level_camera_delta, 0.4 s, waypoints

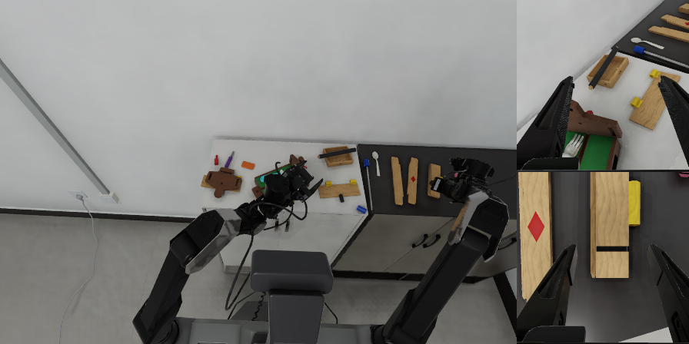R 649 877 537, 21 77 61, 94 3 -35, 59. L 161 724 490, 71 12 70, 65 29 -70, 69. Camera 927, 0 83 56, 100 0 0

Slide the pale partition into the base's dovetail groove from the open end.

R506539516501499499501 L500500500500500500501
